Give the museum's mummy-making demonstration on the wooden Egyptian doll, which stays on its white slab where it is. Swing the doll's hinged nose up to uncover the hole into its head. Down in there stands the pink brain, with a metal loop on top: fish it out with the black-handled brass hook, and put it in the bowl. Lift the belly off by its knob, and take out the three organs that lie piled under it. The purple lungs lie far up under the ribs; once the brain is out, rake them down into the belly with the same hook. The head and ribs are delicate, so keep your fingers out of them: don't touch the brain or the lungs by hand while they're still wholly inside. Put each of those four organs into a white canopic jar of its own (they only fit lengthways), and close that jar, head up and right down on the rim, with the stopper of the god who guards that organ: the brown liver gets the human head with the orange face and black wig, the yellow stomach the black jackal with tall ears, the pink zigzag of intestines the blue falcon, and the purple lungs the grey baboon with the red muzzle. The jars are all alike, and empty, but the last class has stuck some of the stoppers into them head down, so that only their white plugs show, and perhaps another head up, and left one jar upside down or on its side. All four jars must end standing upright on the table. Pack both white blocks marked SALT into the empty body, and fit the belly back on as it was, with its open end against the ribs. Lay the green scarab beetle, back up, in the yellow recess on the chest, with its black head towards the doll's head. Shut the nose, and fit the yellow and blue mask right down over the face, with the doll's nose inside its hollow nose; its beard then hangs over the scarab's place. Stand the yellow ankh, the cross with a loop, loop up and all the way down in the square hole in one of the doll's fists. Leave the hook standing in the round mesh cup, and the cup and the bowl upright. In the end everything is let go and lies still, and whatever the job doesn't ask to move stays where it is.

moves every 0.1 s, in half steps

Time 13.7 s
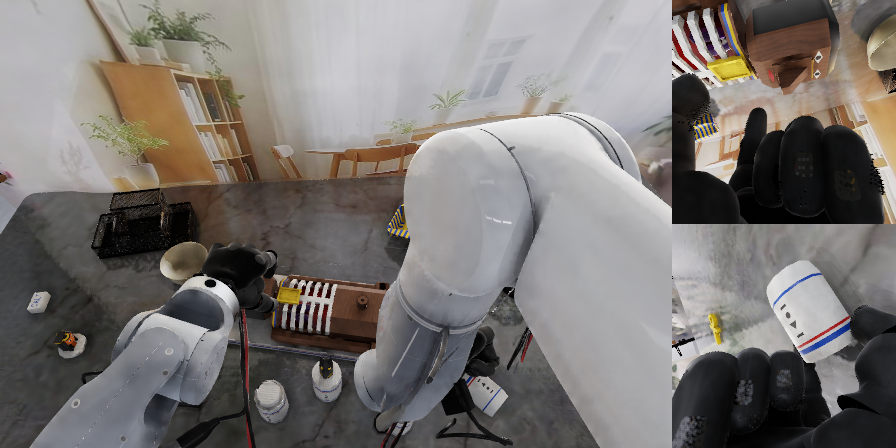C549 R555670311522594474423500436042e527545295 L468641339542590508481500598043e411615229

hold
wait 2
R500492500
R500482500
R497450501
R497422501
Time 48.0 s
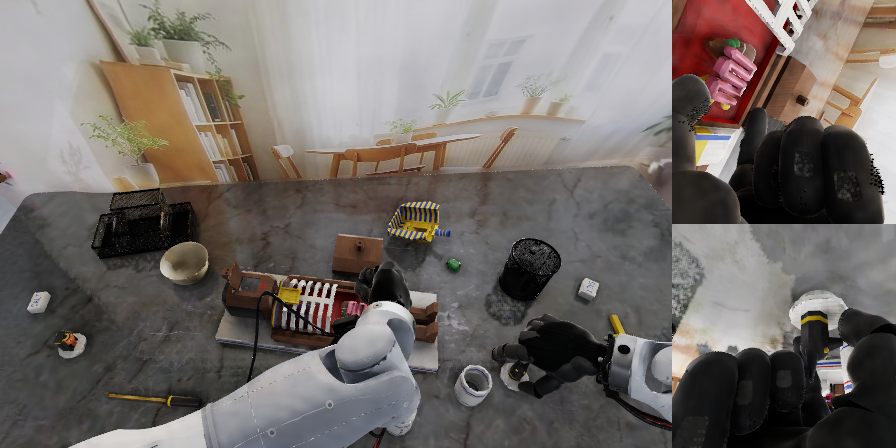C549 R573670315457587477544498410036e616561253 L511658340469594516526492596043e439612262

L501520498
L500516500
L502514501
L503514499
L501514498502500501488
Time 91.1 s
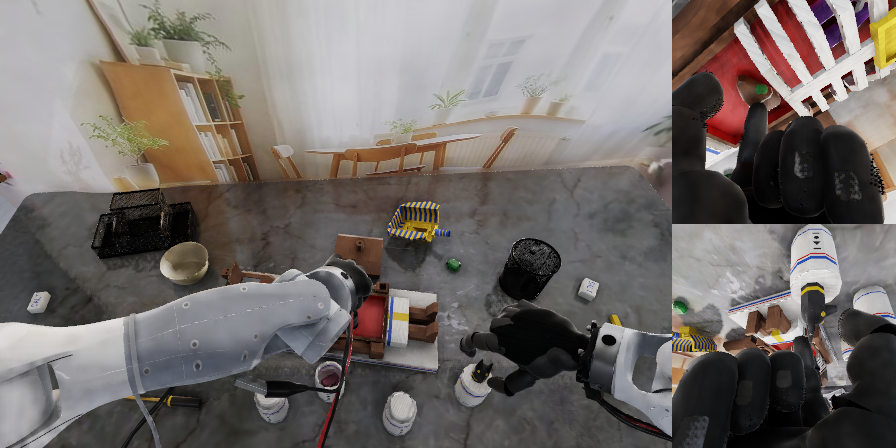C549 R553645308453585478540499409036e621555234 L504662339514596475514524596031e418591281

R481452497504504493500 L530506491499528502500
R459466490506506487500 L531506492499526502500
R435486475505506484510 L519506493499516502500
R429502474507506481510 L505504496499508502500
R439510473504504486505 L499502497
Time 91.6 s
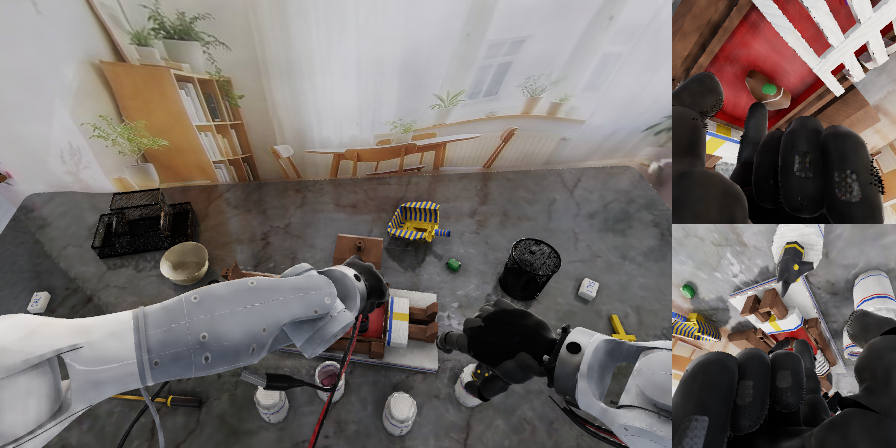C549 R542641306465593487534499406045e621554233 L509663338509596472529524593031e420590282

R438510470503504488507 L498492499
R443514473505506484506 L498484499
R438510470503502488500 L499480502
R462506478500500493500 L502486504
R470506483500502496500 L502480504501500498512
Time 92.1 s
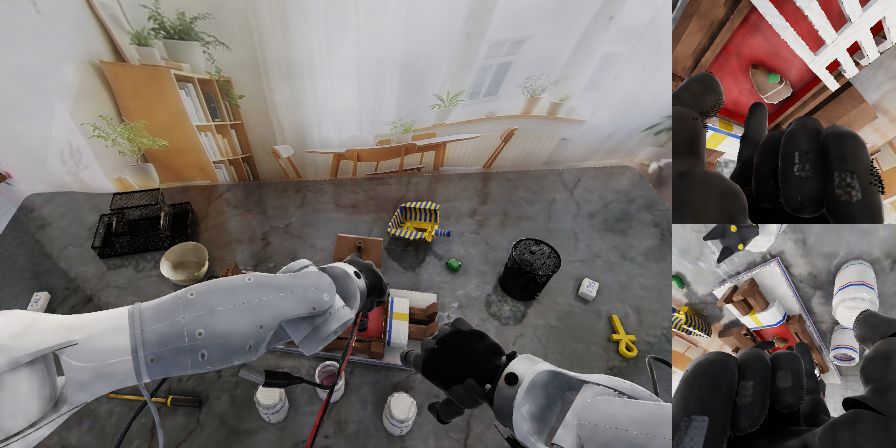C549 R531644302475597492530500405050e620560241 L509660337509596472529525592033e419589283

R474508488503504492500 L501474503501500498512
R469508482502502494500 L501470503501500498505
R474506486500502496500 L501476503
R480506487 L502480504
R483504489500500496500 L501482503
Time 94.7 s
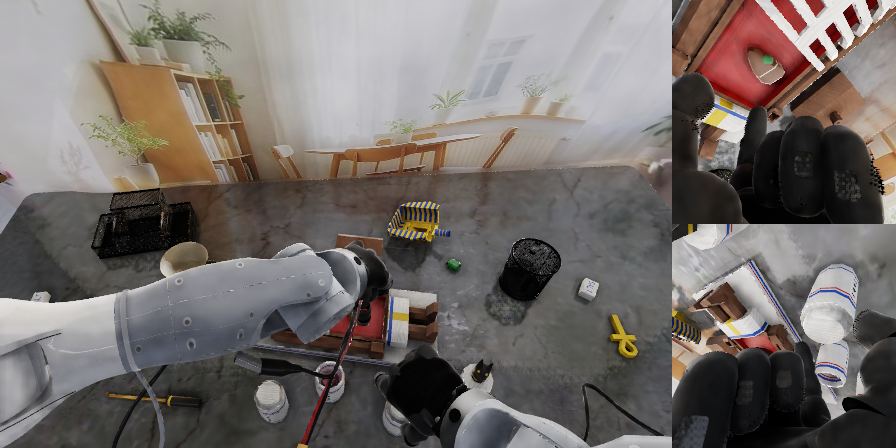C549 R523654298484599495527500404050e613572251 L509652338509596472529524593040e417586284

R500514500
R499514502
R499508502500500500460
R500502500500500500460
R501502498498502499471
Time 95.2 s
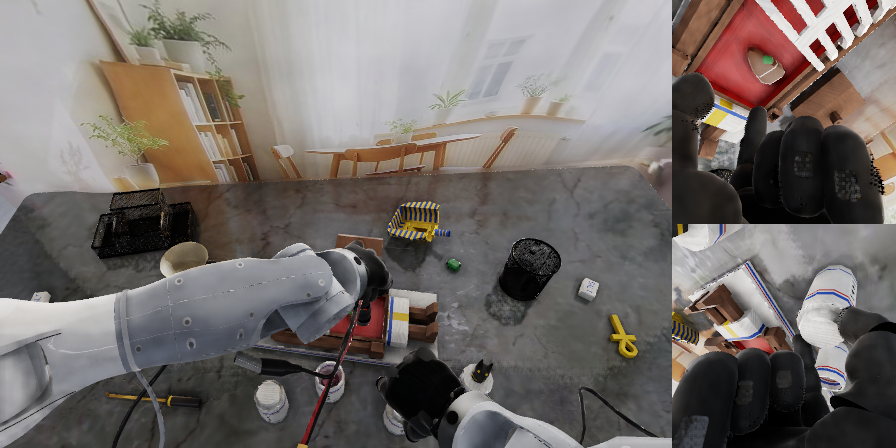C549 R523656298483599496527500404032e613573251 L509652338509596472529524593040e417586284

R503504499498502499471
R500502500500500500471
R500502500
hold
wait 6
R501494498 L491492499502496489500
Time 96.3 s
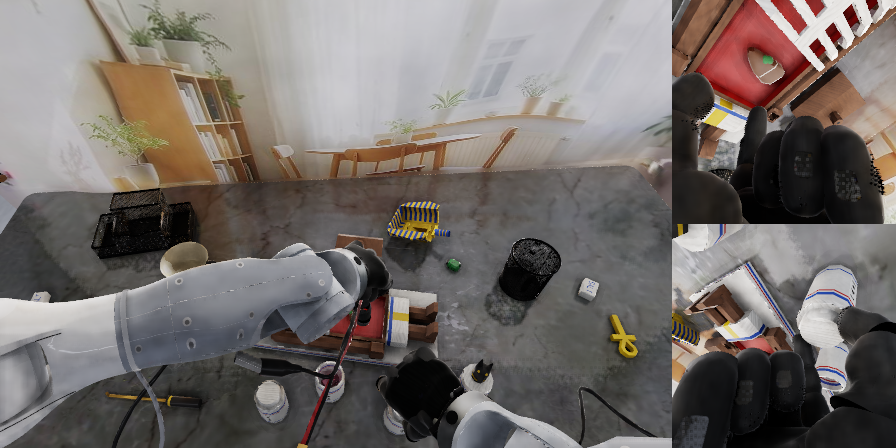C549 R523656298483599496527500404032e613573251 L509652338511596473529523593040e416587283

R501484498 L484484499505494477500
R502462501 L476486497505494474500
R497442505 L478488493503494473500
R496432510 L480486494503494473500
R496432507 L478486493503494473500
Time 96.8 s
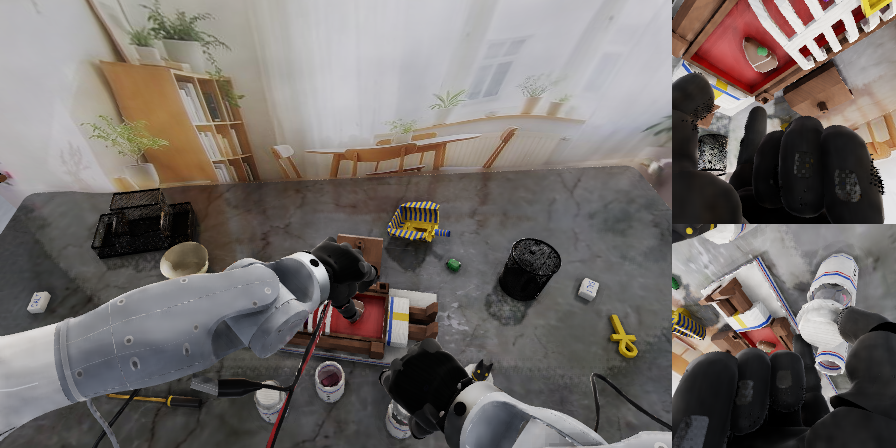C549 R523646297484599494527499404032e615568249 L504647338535591478528512595040e405589275

R497432508 L480486494505494474505
R496432507 L480488494505492474505
R486450522495502516490 L480488494503494473500
R478472534488506530490 L478488493502494475500
R483480549488508533490 L477486495503492476500
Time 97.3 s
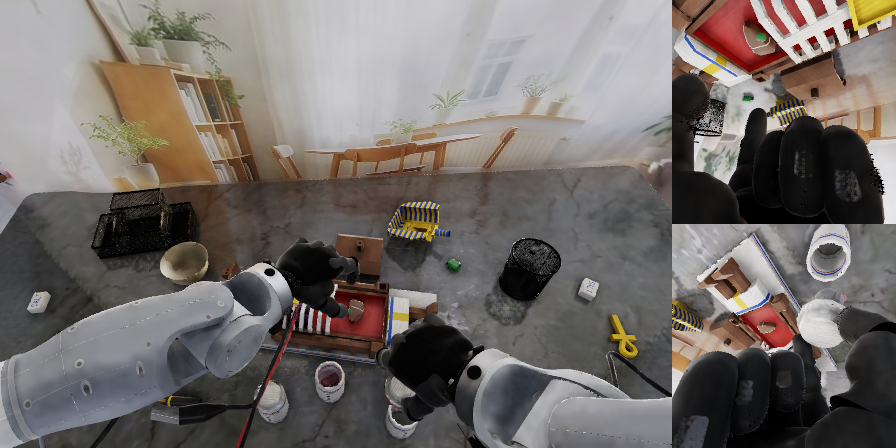C549 R520636300470594486525494403032e617564247 L499642337557581485524501597044e396592265

R485484545487508532490 L480486494505494474500
R485484545487508532490 L480488494503494473500
R484486544487508532490 L477490495503494473500
R484486544487508532490 L479488496505494474500
R481486540486508534490 L479490496503492476500
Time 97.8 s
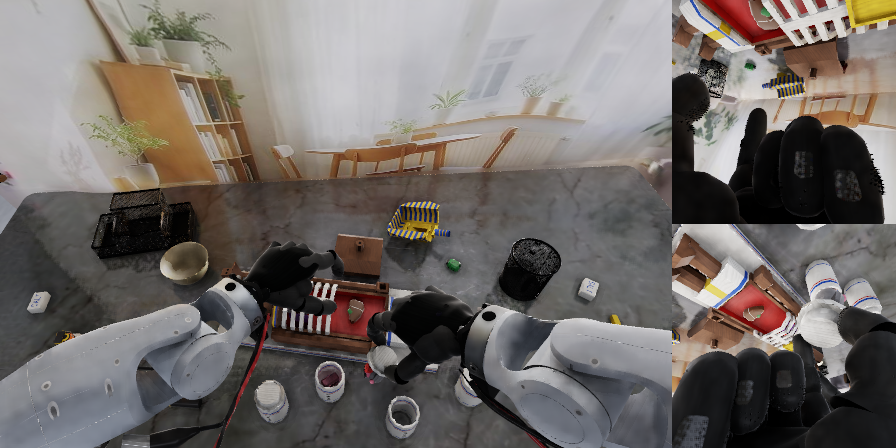C549 R515634308445580476522487403032e617564248 L495638337575566491519492598044e391593257

R481488540484508532490 L479490496503494476505
R481490540484508532490 L477492495505494474505
R480488542486508534490 L475492498503492473500
R481490540484508532490 L479492496502494475500
R481490538484506532490 L479490496503494476500
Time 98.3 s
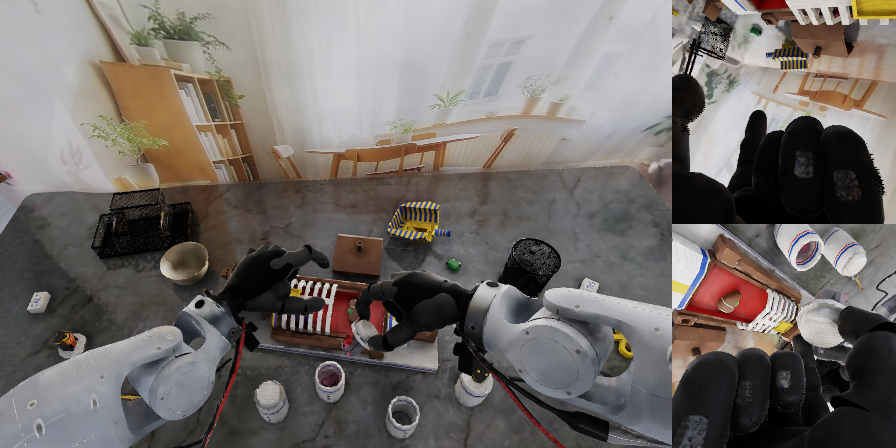C549 R509631317420551469522476405032e614569252 L490632336590544499510483598048e389595250

R481490538484506532490 L478490498505492474500
R480490539484508532490 L478492498503492473500
R480490539484508532490 L481492497502494475500
R479490536484508532490 L482490495503494476500
R479492536484508532490 L481488497505494474500
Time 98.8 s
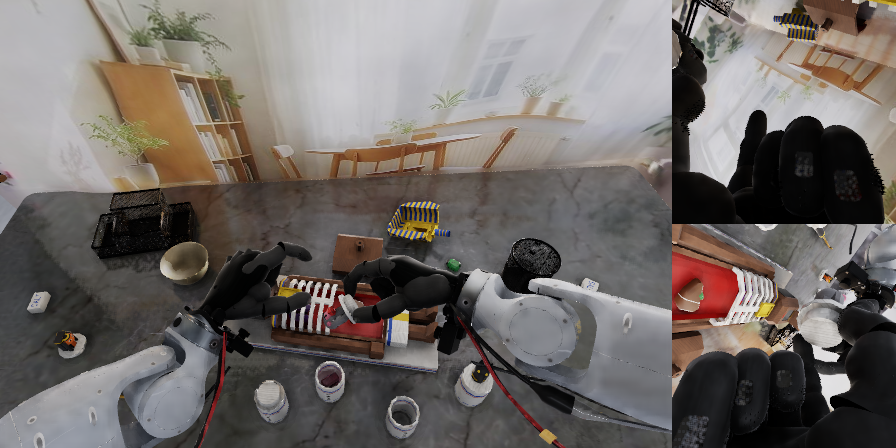C549 R504628326407519468525468409032e609575257 L484628336598521506499478598048e390597246

R477492535483508534490 L483490496503494473500
R477492535483508534490 L482490498503494473500
R479492536484506532490 L482490498505494474500
R477492535482506531490 L482490498505492474500
R486496522491504518490 L489496498500496486500
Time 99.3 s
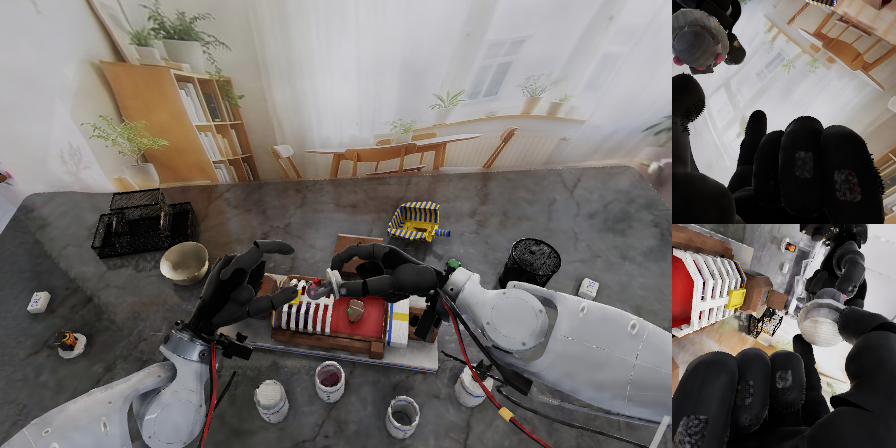C549 R499626334405486473530462413032e602584262 L480624335599497511488475596048e393601243

R486496517492504516490e479526503 L492498497500498488500
R488492523489506521490 L489492498504496483500
R485492524489504521490 L489496498501496484500
R491496513495502511490 L494500498500498493500
R492494512497502508490 L496498500502498494500
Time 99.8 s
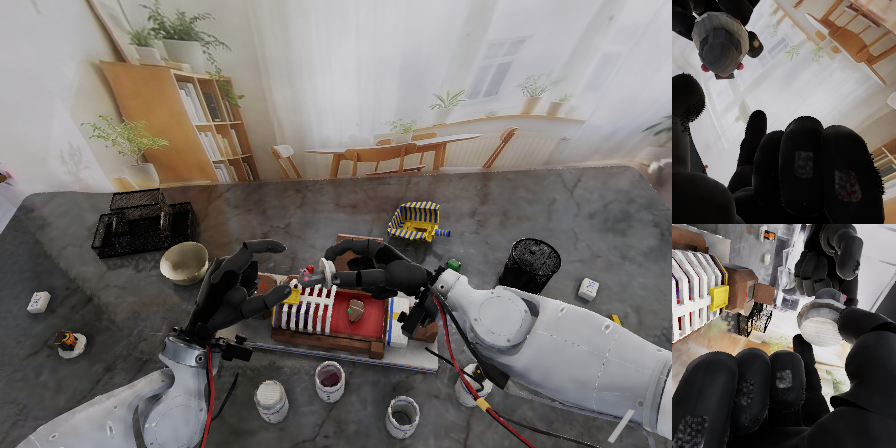C549 R496626337407471477533459415032e597589263 L477622335598487514483475595048e395603242

R491492513495504511490 L497496498501498491500
R490492515494504513490 L495498497500498488500
R490494512494502513490 L494498498502498489500
R491494513494502513490 L494498498501498491500
R492496512496502510490 L496500500500498493500
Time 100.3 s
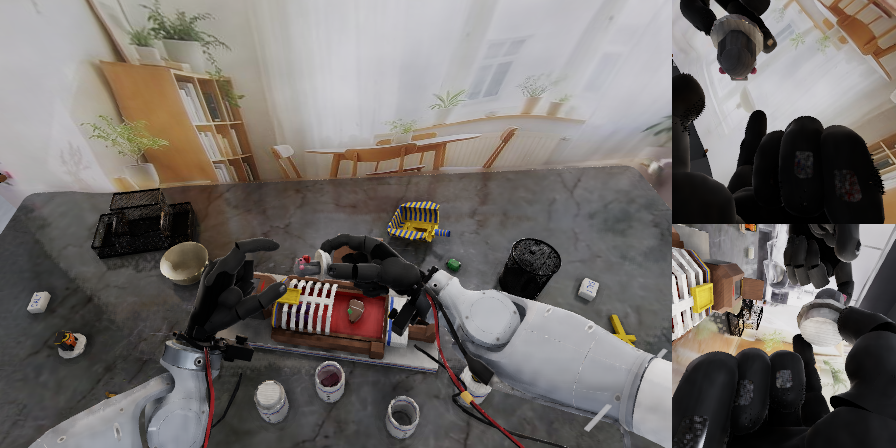C549 R494625340410460481536458416032e594592264 L476620335596478515479475595048e396604242

R496496507
R498496503
R501494503
R499494502
R499496502
hold
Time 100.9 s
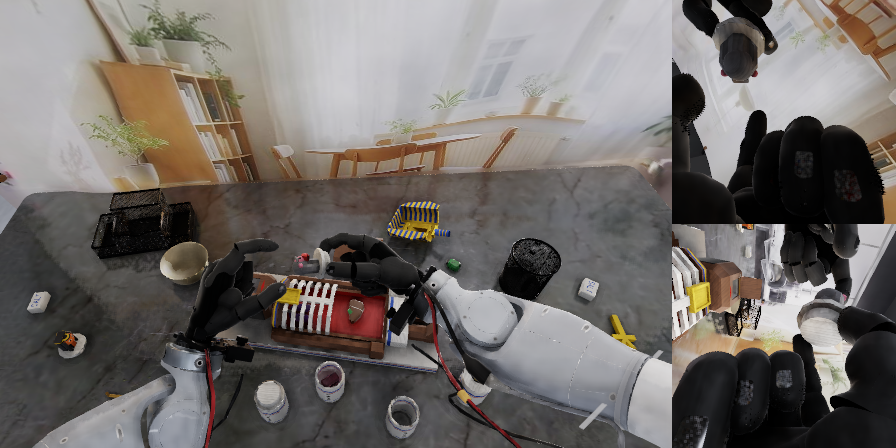C549 R494624341411459482536459416032e593592264 L475621335596477516479476595048e396604241

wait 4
L503500499488498497500
L504500498475494494500
L507498493472494492500
L507498493471494489500
L506498494471494489500
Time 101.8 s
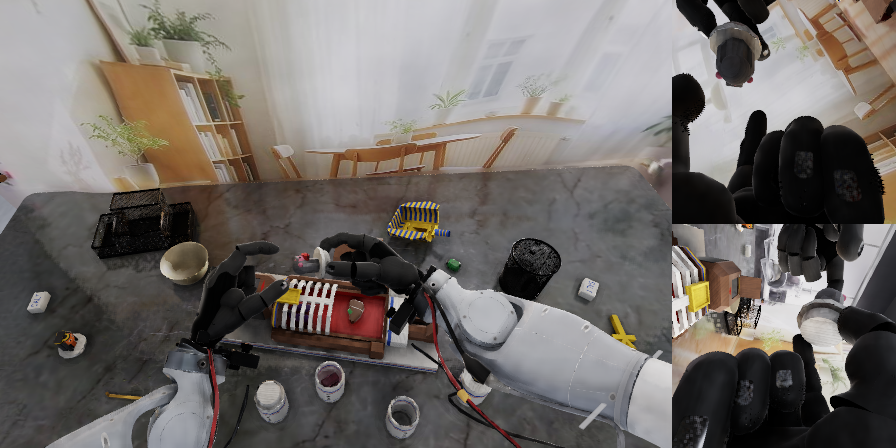C549 R494624341411459482536459416032e593592264 L476622335593475527472500596048e394604238

L506496494472494492500
L504496493472494492500
L506496494473494490500
L521498501485498493500
L533498507
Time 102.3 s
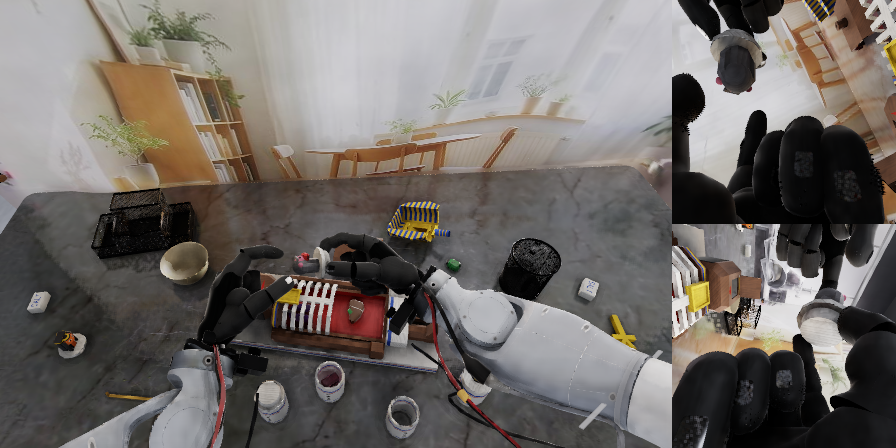C549 R494624341411459482536459416032e593592264 L479622335590475536468521592048e394604236

L528500508
L523502508
L521502508
L519500507
L517500506
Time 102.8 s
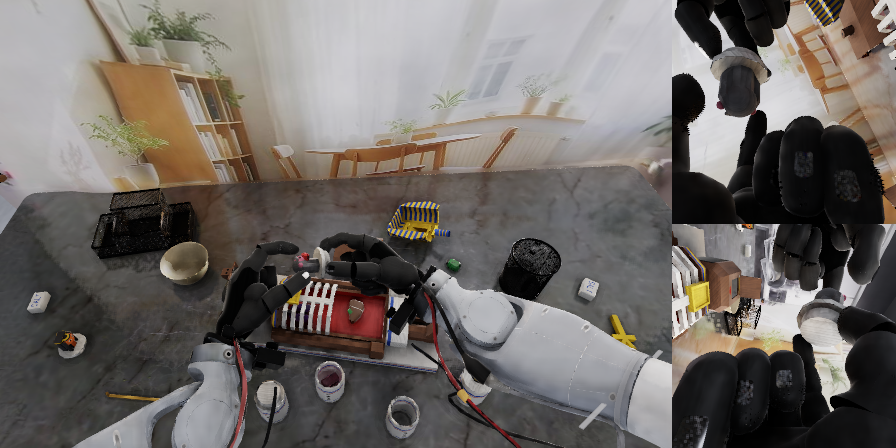C549 R494624341411459482536459416032e593592264 L484622337590475536468521592048e398607238

L516502505
L514502504
L514502504
L514500504
L509500501
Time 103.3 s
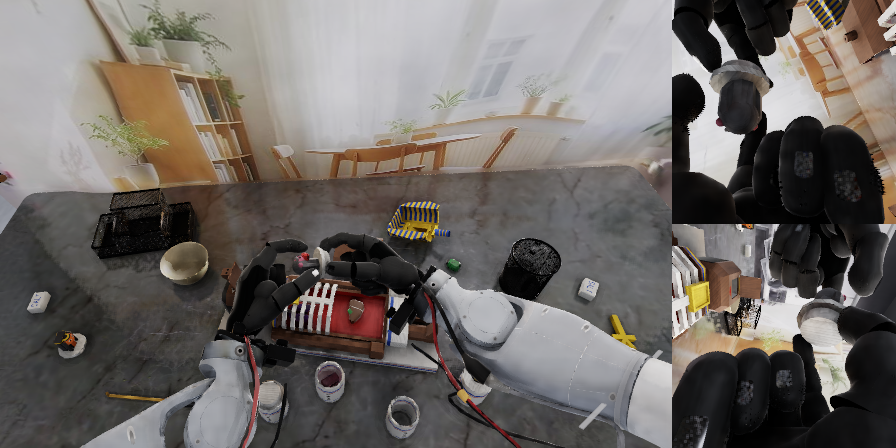C549 R494624341411459482536459416032e593592264 L487622338590474536468521592048e401608239

hold
hold
hold
L502500501501500503460
L502500501499500502460
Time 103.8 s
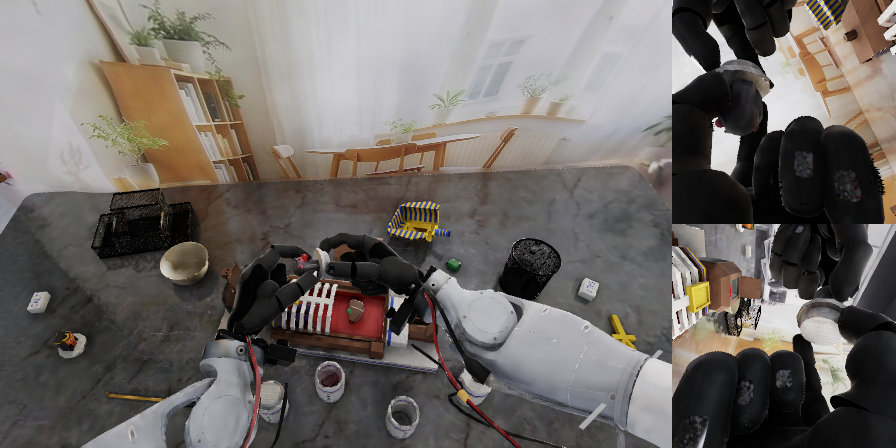C549 R494624341411459482536459416032e593592264 L487622338590475536468521592026e401608239

L500500500500500500478
L501500498500500500478
L501500498500500500478
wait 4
R500500500500500500522
R500500500500500500522
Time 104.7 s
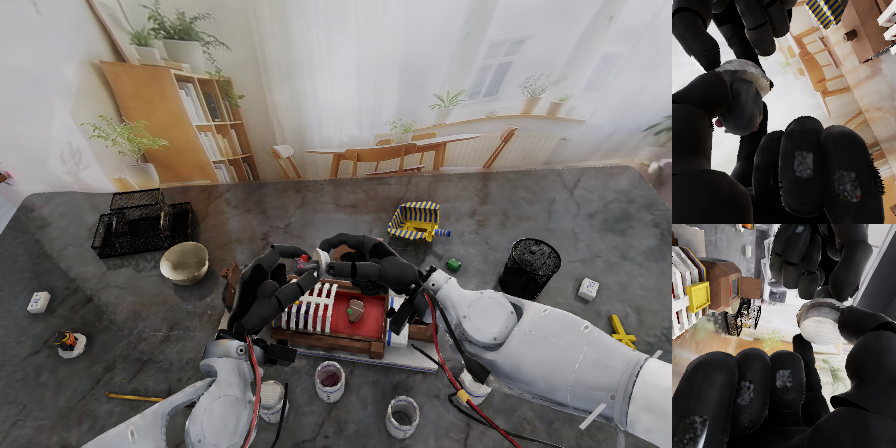C549 R494624341411459482536459416039e593592264 L487623338590475537468521592025e401608239

R521502508500500500517
R538504515
R543506518
R527504510
R522504507
